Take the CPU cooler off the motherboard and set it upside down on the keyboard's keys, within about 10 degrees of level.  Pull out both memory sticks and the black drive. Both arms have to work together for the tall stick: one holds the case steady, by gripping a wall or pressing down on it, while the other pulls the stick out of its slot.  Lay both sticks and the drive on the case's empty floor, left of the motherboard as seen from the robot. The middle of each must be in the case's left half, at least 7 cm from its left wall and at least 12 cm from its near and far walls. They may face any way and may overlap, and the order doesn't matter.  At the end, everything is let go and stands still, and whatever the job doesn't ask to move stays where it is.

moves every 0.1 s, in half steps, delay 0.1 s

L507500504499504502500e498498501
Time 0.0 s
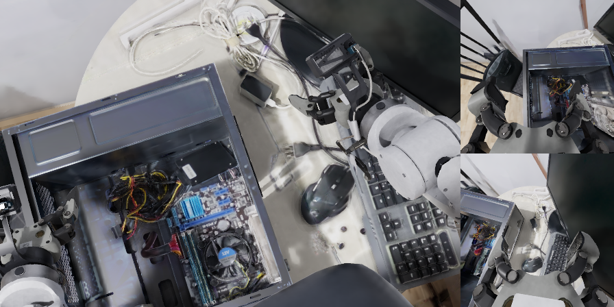C576 R538746344455558568583499556121e622755272 L428739294478557579596499528121e433753184

L526498516501514504500e493494510
L553496533499526510500e483488520
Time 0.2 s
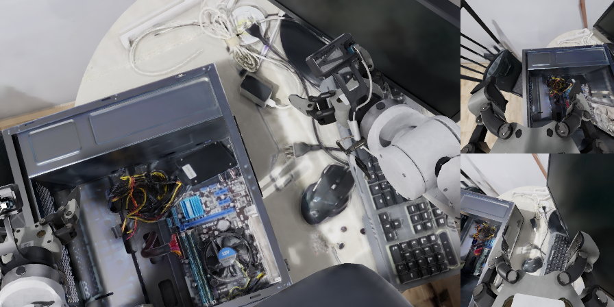C576 R538746344455558568583499556121e622755272 L430739295479557579597500526121e433752184

L579498543498538514500e476480530
L602500548499550518500e470474535
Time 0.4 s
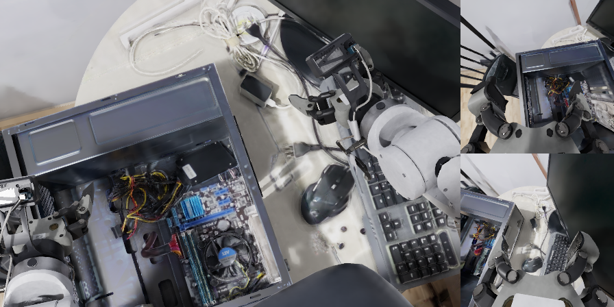C576 R538746344455558568583499556121e622755272 L436739299486557581599504515121e431751186

L619508543498558520500e465466537
L630520532495564522500e463458539
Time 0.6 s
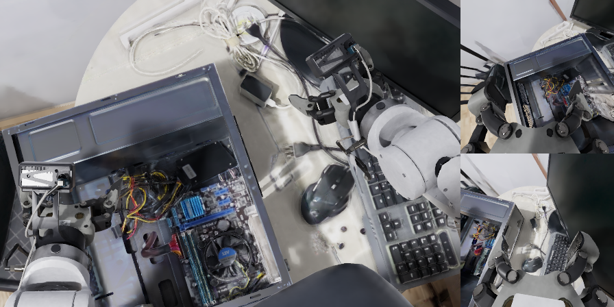C576 R538746344455558568583499556121e622755272 L448739304498557582599511495121e428748190

L635532516493568523500e460452540
L631544496490570520500e461448538
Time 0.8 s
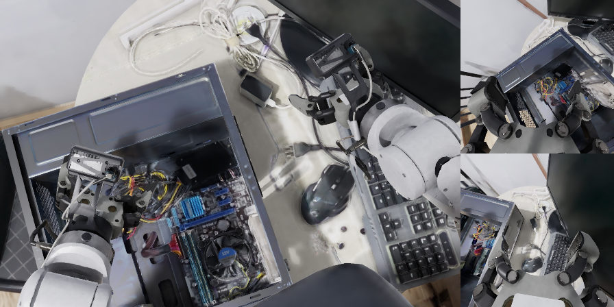C576 R538746344455558568583499556121e622755272 L462742306514559580594518470121e424744194

L618556478486568517500e462444534
L600564462483562514500e466440529
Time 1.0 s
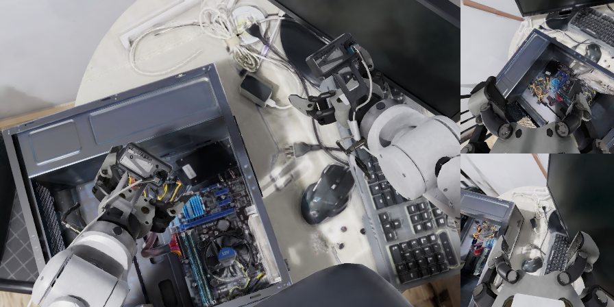C576 R538746344455558568583499556121e622755272 L476747305530563571581522446121e420738197

L580568445480558511500e468440524
L557566436479552506500e472440516
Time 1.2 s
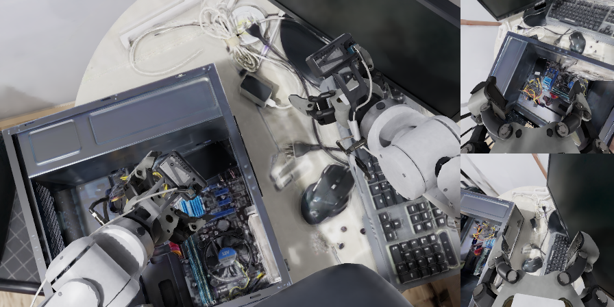C576 R538746344455558568583499556121e622755272 L487753300543569559566521428121e417732200

L537562434479544502500e474444511
L521554433479536502500e479448508
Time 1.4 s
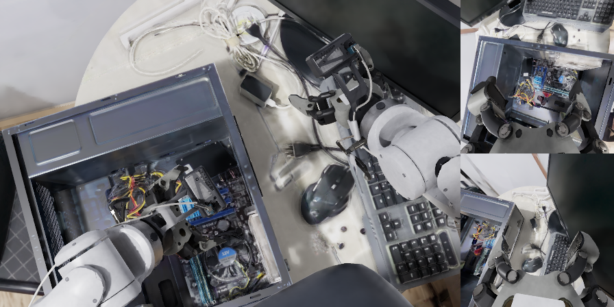C576 R538746344455558568583499556121e622755272 L493760293552573544551515415121e414727202

L508542440479528500500e482454503
L501530450482520497500e487462502
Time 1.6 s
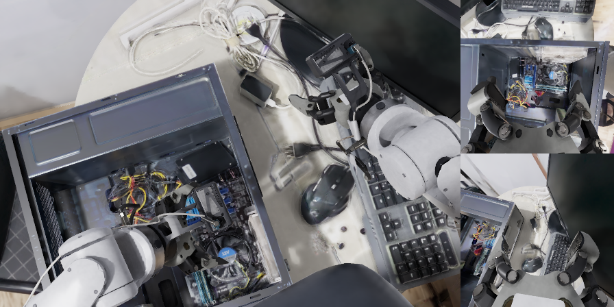C576 R538746344455558568583499556121e622755272 L496765286557576531539508408121e412722202

L494522465486512498500e490472499
L494512479492508500500e494484498
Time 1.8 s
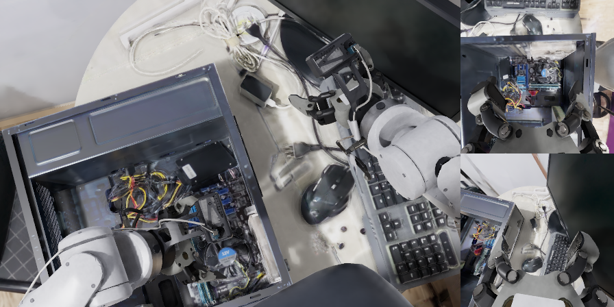C576 R538746344455558568583499556121e622755272 L496768281560577523533502406121e411718203

L498504493e498494499
hold
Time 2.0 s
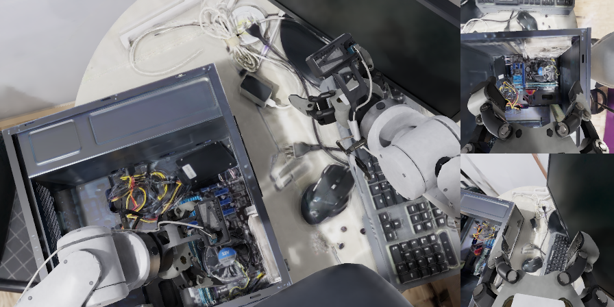C576 R538746344455558568583499556121e622755272 L495769279560577520531500405121e410717203

hold
hold
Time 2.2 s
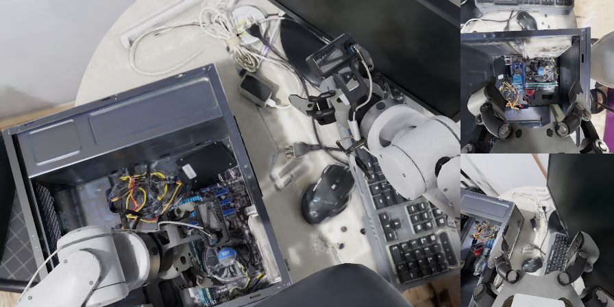C576 R538746344455558568583499556121e622755271 L495769279561577519531500405121e411717203

hold
R499500498503496505500 L505524497
R497500495507490511500 L510550495
R500504492508486515500e534504450 L519582487498500499492
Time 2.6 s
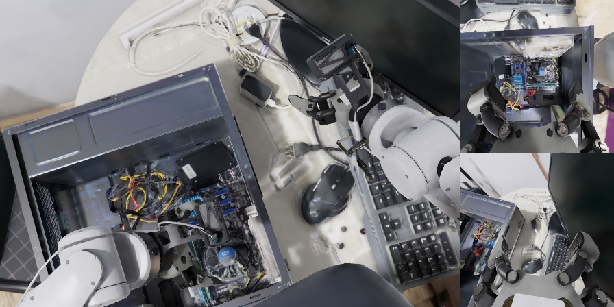C576 R537745344452555568582500558121e623756269 L496772279560577520531501405121e411718203

R501506490509486519500e533504439 L525600487498500499492
R505508491511486518500 L530602484496500499493
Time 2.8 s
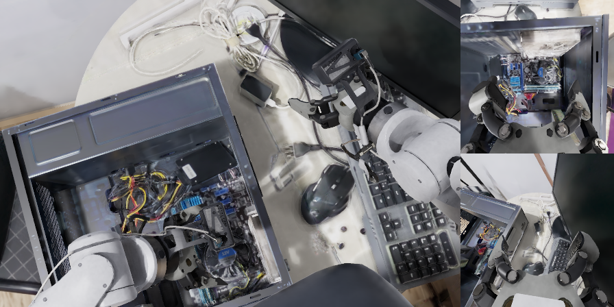C576 R536745343444549567578503563121e625757264 L497780279560577521531502405116e412722203

R502510488511484520500 L531594489
R501510490510482522500 L530586492
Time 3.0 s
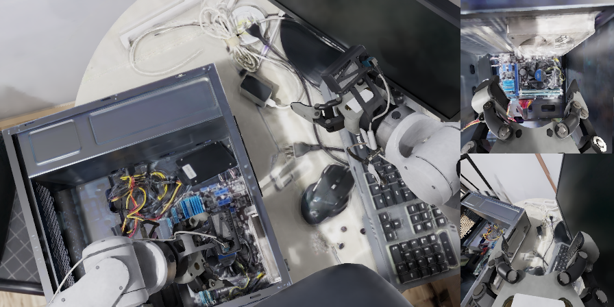C576 R536744342436541565573505568121e628758257 L500790278560577520531501405112e414727203

R502512492508484521500 L529582494
R504510493509484519500 L522570496
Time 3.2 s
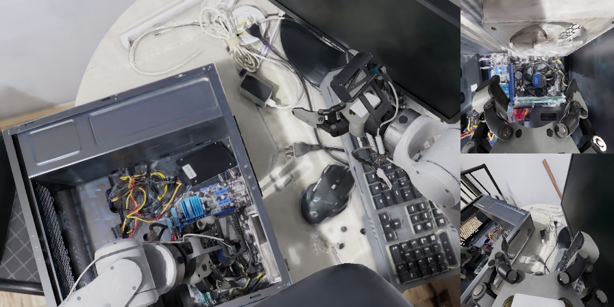C576 R535744341429532562567508574121e629759251 L503799278560577520531501405111e417731205

R503508490511482520500 L516558496
R505506489509482519500 L509550499
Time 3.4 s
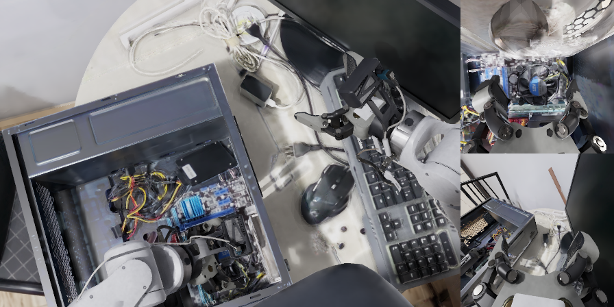C576 R535744340422524558561509579121e629759246 L505805278560577520531500405111e419734206

R505504485507480519500 L507546498
R507492477507478512500 L503530497500500500460
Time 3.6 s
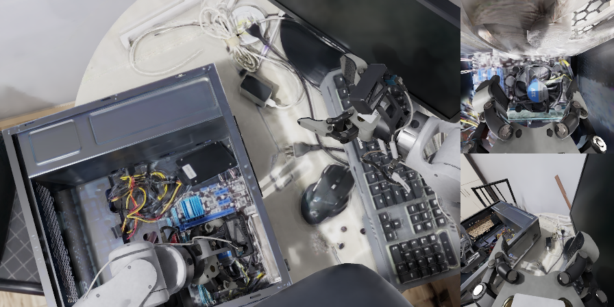C576 R535744338416516552554510584121e630759243 L505810278560577520531500405111e420736206

R509486471506476506500 L503512497500500500460
R513472464504478493500 L502504499500500500462
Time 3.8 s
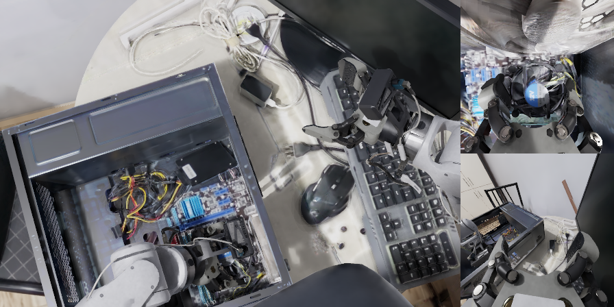C576 R535743335411511544545510588121e631758242 L505812278561577520531500405099e421737206

R516468461500482481500 L502504499500500500463
R513460458497484474500 L502500499500500500463
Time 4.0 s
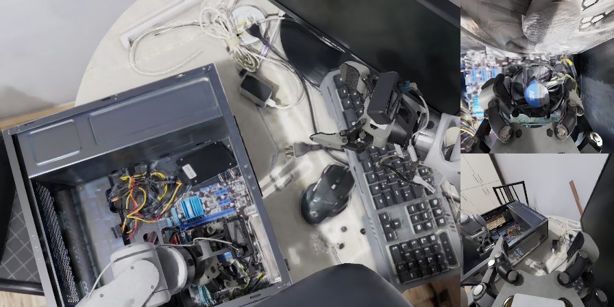C576 R536740331408514538539509592121e634755244 L505812278561577520531500405099e421737206

R514462462496488472500 L502496499
R512464466497490470500 L502494499
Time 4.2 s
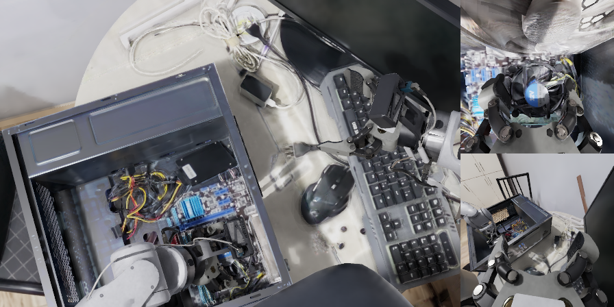C576 R538737327408523532535508593121e639750247 L505812278560577520531500405099e421737206

R512466468495494467500 L502490499
R512462468495494467500 L502488499
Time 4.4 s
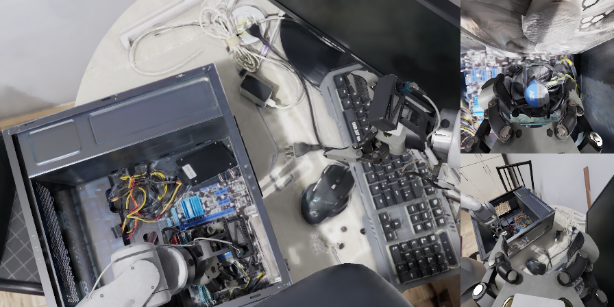C576 R539734323411534529533508594121e643745252 L505812277560577520531500405099e421737206

R512460468497492470500 L504486499
R513464473498494472500 L506482502
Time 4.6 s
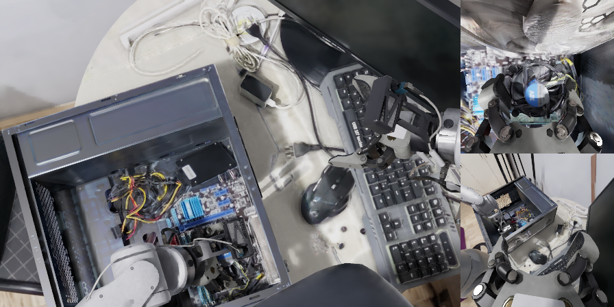C576 R541731319414545525531507595121e646738257 L505812277560578519531500405099e421736206

R510466474498494472500 L506480502
R509472478499494477500 L505468504
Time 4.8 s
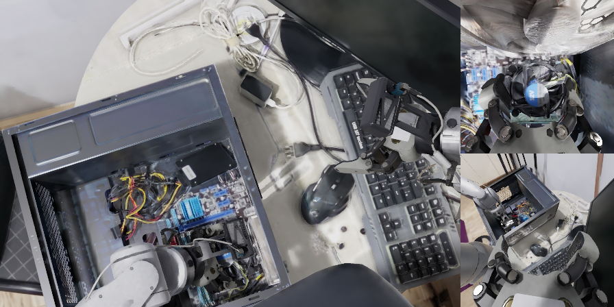C576 R542727316419554522530506595121e648732262 L505811277560578519531500405099e420736206

R509476484500496479500 L503462503
R505482489498498485500 L501450504
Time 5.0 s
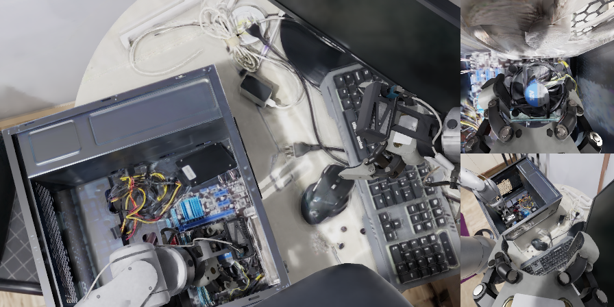C576 R543725313423561520528505596121e650725266 L505808277560577519531500405098e420735206

R504484493499498489500 L501442504
R503492497 L500460506
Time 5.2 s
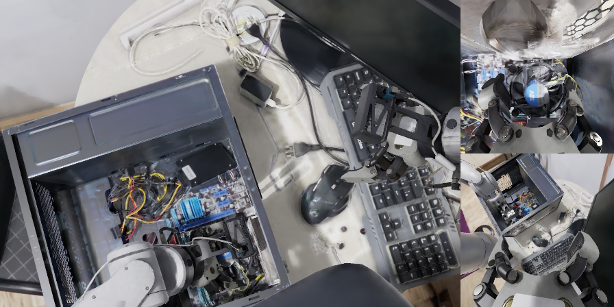C576 R543724312426564518528504596121e650721268 L505804277560578519531499405098e419734206

R502494501 L500484506
L501496502
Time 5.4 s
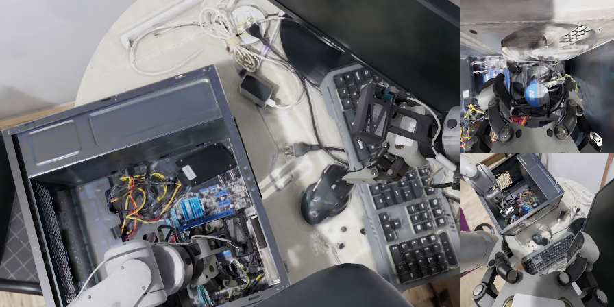C576 R544723312427565518527504596121e651719269 L505801277560577519531500405098e418732205

L502496501
L502496501
L501496502
L501496502
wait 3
R490498497488500505500 L496472501
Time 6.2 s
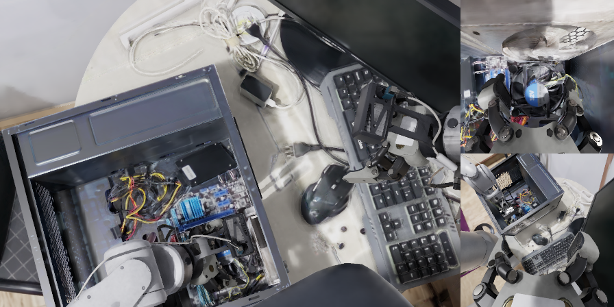C576 R544723312427565518528504596121e651719269 L505800277560577520531500405098e418732205

R479498494476500511500 L492444500
R467498492461500517500 L486406504
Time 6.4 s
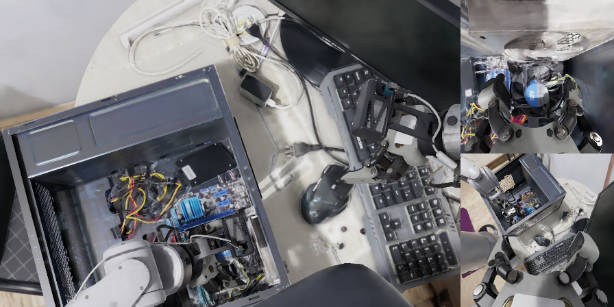C576 R542722311425564514527511596121e651717270 L505797277561577519531499405098e417731205

R458496487449500522500 L482382505
R457498489447502521500 L478362510506500495490
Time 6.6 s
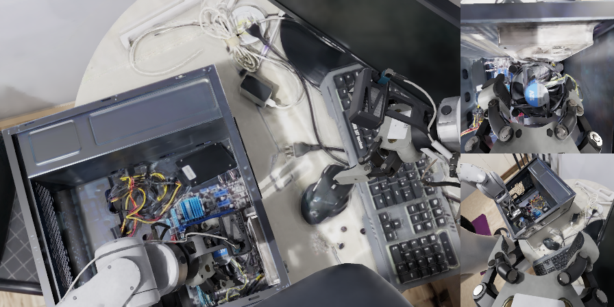C576 R538721309419559504525528593121e651714271 L503787277561577519531499405098e415727205

R457500491445502521500 L477356514507498490490
R455502488445500521500 L480358525517496472490
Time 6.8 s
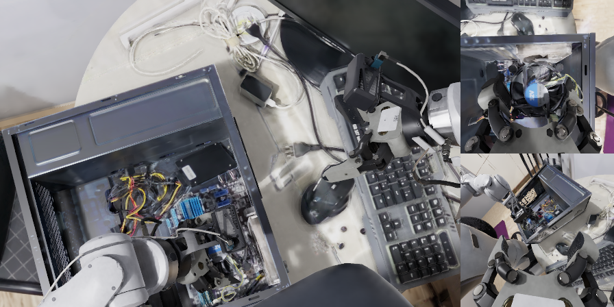C576 R533719308414551493522548585121e651708272 L502772277563575520531499405098e412721203

R457506489445500521500 L484360537525492453490
R457508489444500520500 L483380541525488445490
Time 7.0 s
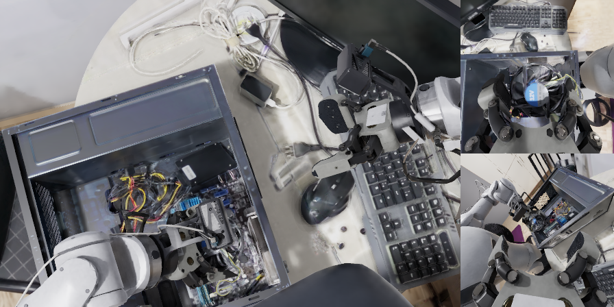C576 R528717306409539484516566573121e650700274 L501757280572564526532502405098e410717199

R457510489444500518500 L485396541526490441490
R456512486444500518500 L485408541525490439490
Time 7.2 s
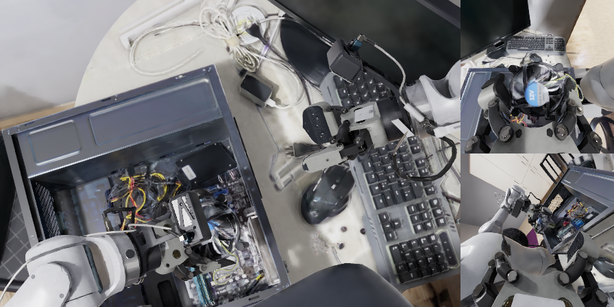C576 R523715305406526477508581558121e648692277 L500743285583544534536504407098e409717194

R455508484446500519500 L485408541526488437490
R455508484445498521500 L488408540526490437490
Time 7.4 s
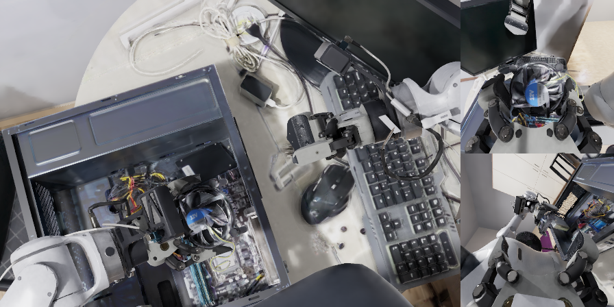C576 R518714303405513473501591541121e644687282 L499732289589519540540505409098e410719192

R455506484445498523500 L490408541525490439490
R454510486446498519500 L491418537521490444490
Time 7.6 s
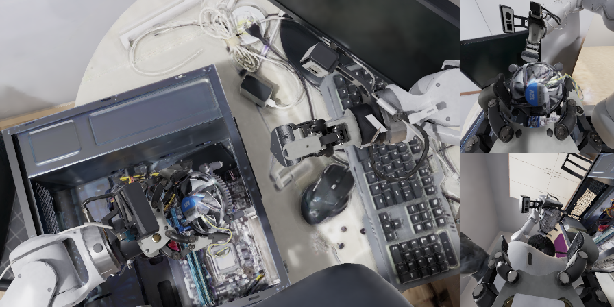C576 R514713302404498472492597522121e639685287 L498722293590494544544504410098e412724192

R455506484448498520500 L493428531520492450490
R467506486462498514500 L493450523513496464490
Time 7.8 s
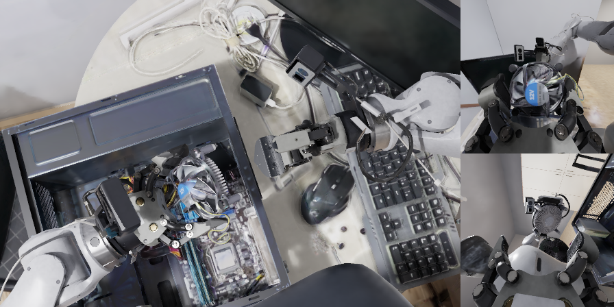C576 R509712302405485474484599503121e634685292 L497713297585473545548502412098e414729194

R477510487474498509500 L495468517509498478490e512518521
R490504493486500504500 L497486510505498489490
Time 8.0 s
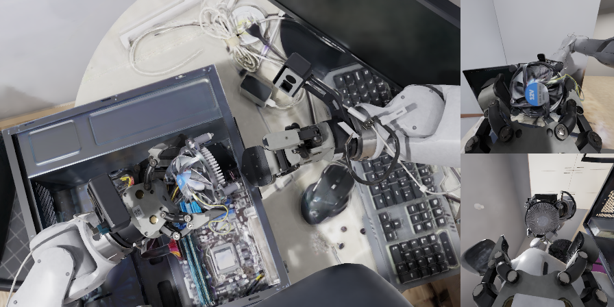C576 R506712301406477475479597491121e630686295 L496708299580461545549501413098e416733197

R497506495e501514502
Re504510499 L499504502
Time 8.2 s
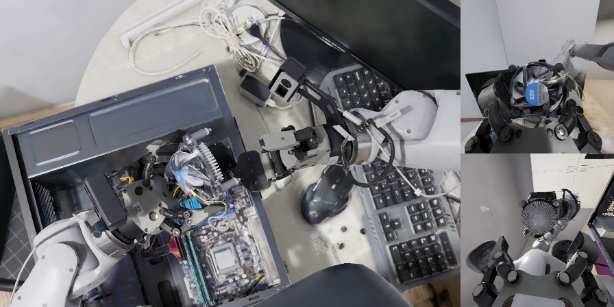C576 R505713300406476476478597487121e629687296 L496706299579458545549501413098e417733198

L498504501
hold
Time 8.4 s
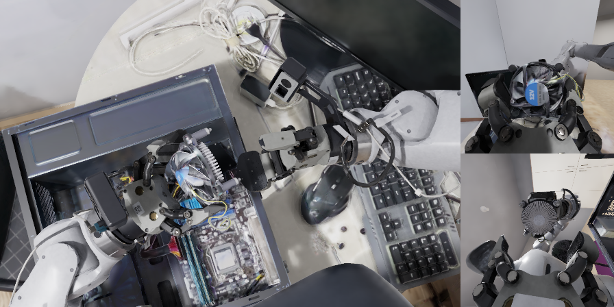C576 R505712300406476476478597487121e630688296 L496706299579458545550501413098e417733198

hold
hold
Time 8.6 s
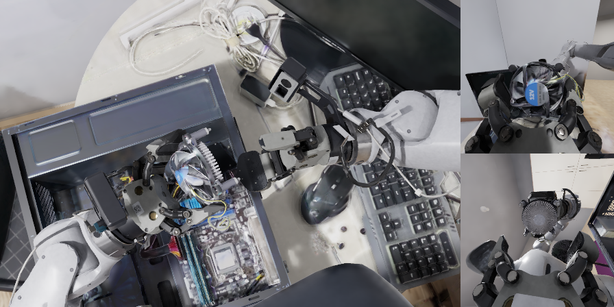C576 R505713300406476476478597487121e629688296 L496707299579458545550501413098e417733198

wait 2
R480496492
R460490486502498501500
R447484475
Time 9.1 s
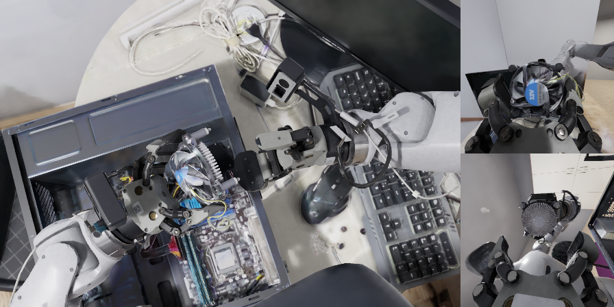C576 R503712299406476477478597487121e628687297 L496707299579458545550501413098e417733198

R440484477e459500525
R446486477500498500495e464506522
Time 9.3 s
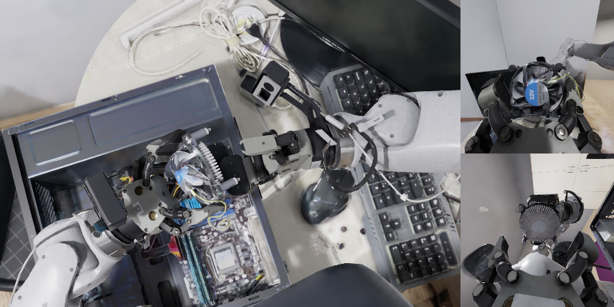C576 R497711298406476476478597487121e623686300 L496707299579458545550501413098e417733198

R454488480500498500495
R471494485502498501460
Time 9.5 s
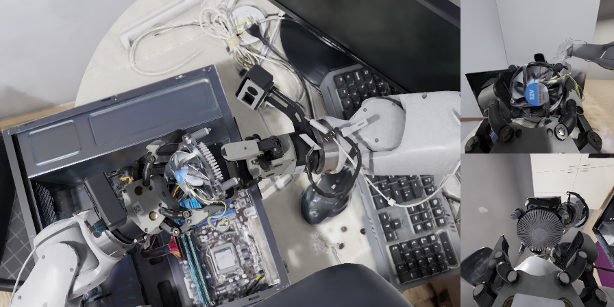C576 R492709296406476476478597487119e620687302 L496707299579458545550501413098e417733198

R488496492502498501460
R496500499500498500460e502512501
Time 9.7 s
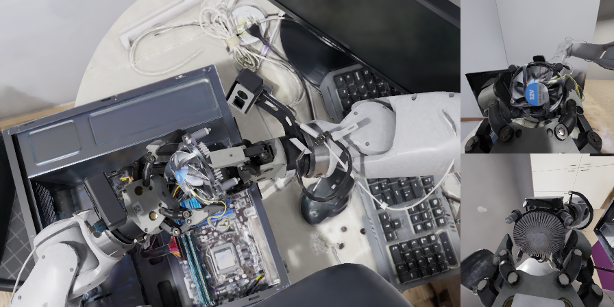C576 R490709294406475475478597488101e618686303 L496707299579458545550501413098e417733198

R498498501500498500462e504512501
R498496499500500500462 L501502498499500502520
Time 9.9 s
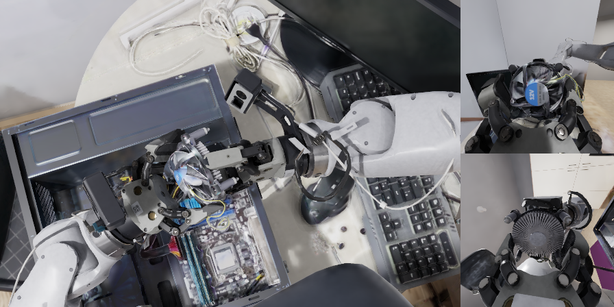C576 R489709294406476475478597488098e618687303 L496707299579458545550501413098e417733198

R498496499500500500462 L501502498499500502520
R498496499 L501500498500500500516
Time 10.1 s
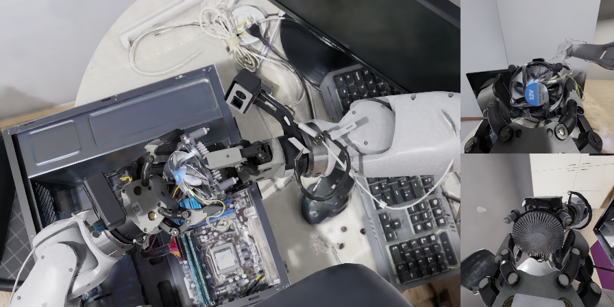C576 R489709294406476475478597487098e618688303 L496707299579458545550501413107e417733197

hold
hold
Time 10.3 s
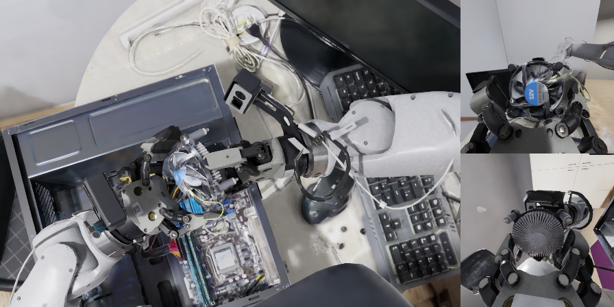C576 R489709294406476475478597487098e618688303 L496707299579458545550501413116e417733197

hold
hold
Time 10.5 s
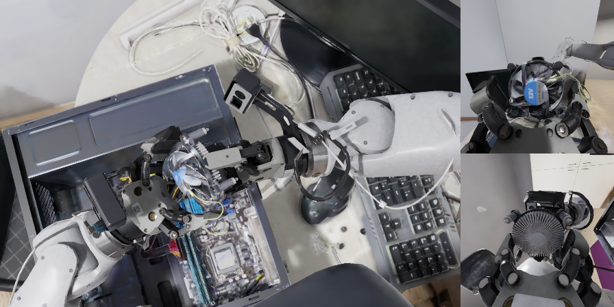C576 R489709294406476475478597488098e618688303 L496707299579458545550501413116e417733197

hold
hold
